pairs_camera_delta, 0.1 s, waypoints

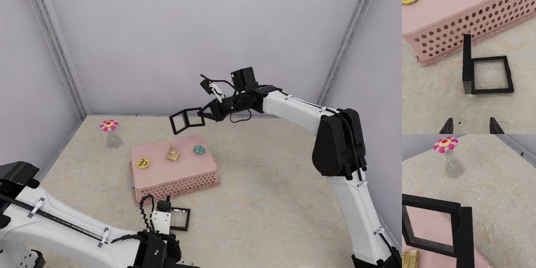R 1 -74 792, -87 18 46, 36 -40 84, 9. L -105 261 583, -2 -6 100, 98 17 3, 35. Camera 650, 2 -77 -64

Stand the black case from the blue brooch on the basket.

R: position x=-42 y=-9 z=-25 rotation rx=+13.5 ry=-13.2 rz=+1.7 grip=-9 | L: position x=+0 y=+0 z=+0 rotation rx=+0.3 ry=+0.0 rz=+0.0 grip=-1
